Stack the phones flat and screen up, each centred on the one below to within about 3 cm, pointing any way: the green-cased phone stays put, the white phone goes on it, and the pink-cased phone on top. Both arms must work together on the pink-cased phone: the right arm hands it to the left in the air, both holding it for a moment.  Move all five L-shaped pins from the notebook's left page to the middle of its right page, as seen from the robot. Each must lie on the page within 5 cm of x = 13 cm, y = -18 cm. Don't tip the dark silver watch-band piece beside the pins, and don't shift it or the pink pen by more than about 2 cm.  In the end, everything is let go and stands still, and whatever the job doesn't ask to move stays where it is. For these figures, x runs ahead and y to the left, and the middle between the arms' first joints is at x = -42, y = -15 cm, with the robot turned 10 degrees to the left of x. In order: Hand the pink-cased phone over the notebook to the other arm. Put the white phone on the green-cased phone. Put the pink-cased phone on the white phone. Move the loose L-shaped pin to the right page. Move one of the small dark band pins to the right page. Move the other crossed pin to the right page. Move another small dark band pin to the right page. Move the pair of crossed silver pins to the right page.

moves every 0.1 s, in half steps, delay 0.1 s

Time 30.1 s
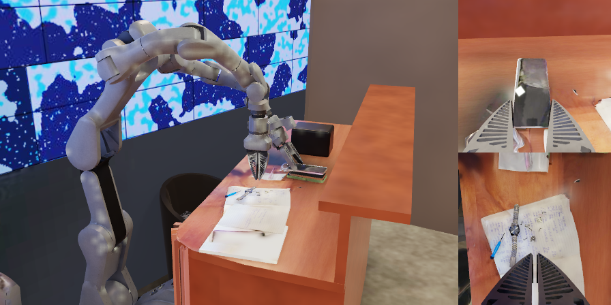C520 R528688683502600496593497462007e470561650 L575700746554581475460499408073e482602830

R509528518493534498500 L500510500
R509528520493534498500e515566541 L501506502e495518498
R509528520491534499500e513572548 L503504503502500499523e496518499
R503532520492534501500 L494512502503500501523
R508536527494530500500 L495508504503502501521
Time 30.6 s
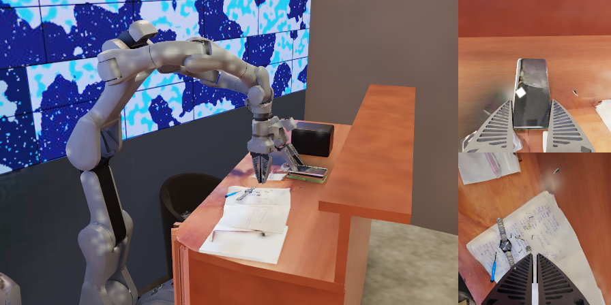C520 R531693688502599488577491437007e474575661 L576701745554581475460498408082e482605830

R512542532493528498500 L498506505503502501505
R504530524496516499500 L496474506
R494516513 L496442506
R497504499 L501444502e491490510
R502502493 L486450509e481488518
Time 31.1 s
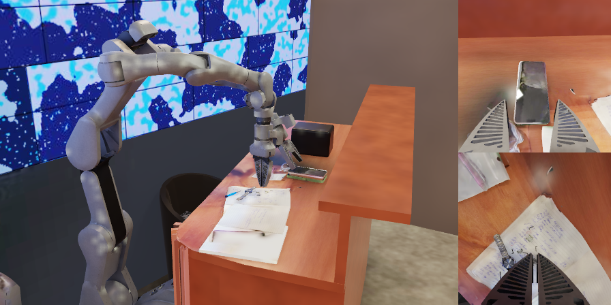C520 R533699693500599485567489426007e473588674 L575696746553581476460499408094e481602831

R502502493 L458462513
R500500494 L453464517
R501500496 L473478514
L477484513e479498514
L476480511e475506513
